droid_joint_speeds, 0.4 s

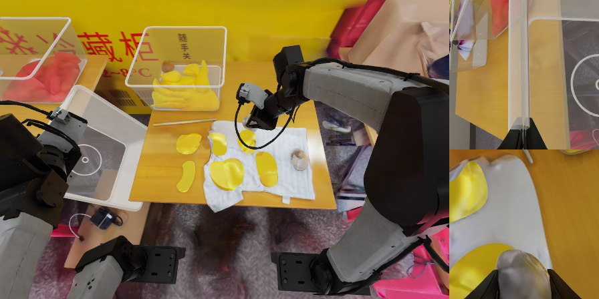R joints 13 113 80 -41 -27 -56, 398 -60 66, 15 50 -85, 95 -30 -1, 33. L joints 28 49 31 -11 -20 59, 237 421 180, 56 69 -46, -2 -55 -83, 3. Camera 58 -4 547, 44 4 -90, 4 -100 -2

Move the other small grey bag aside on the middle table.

[-0.16, 0.30, 0.37, -0.06, -0.01, 0.02, 0.78, 0.00, 0.00, 0.00, 0.00, 0.01, 0.00, 1.00]
